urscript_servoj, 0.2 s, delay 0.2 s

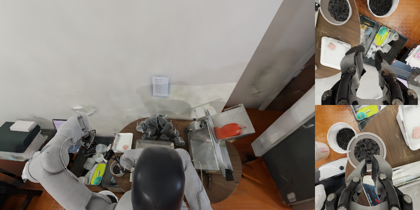R joints 33 -117 -35 -75 46 11 24, 323 291 183, 18 52 -83, 94 -34 0, 9. L joints -70 -51 96 -82 115 -13 78, 349 460 297, -24 -12 -96, -46 89 0, 18. Camera -42 -8 1214, 69 4 -72, 8 -100 2
servoj([0.5678, -2.0440, -0.6107, -1.3088, 0.8108, 0.1959, 0.4211]) # right
rq_move(237) # right
servoj([-1.2167, -0.8857, 1.6716, -1.4304, 2.0041, -0.2258, 1.3584]) # left
rq_move(216) # left

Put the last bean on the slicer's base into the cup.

servoj([0.2432, -2.0508, -0.5410, -1.1461, 0.4887, 0.2751, 0.5168]) # right
rq_move(255) # right
rq_move(214) # left
